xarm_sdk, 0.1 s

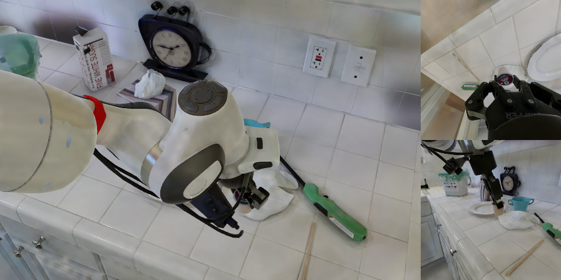R 589 -172 109, 30 -9 -95, 29 96 0, 48. Camera 103 -372 801, 61 35 -71, 50 -87 0
arm.set_servo_cartesian([588.6, -171.7, 108.6, 179.7, 18.4, 162.9])
arm.set_gripper_position(470)

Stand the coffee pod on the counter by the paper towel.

arm.set_servo_cartesian([559.1, -184.4, 91.6, 179.8, 16.2, 161.0])
arm.set_gripper_position(72)
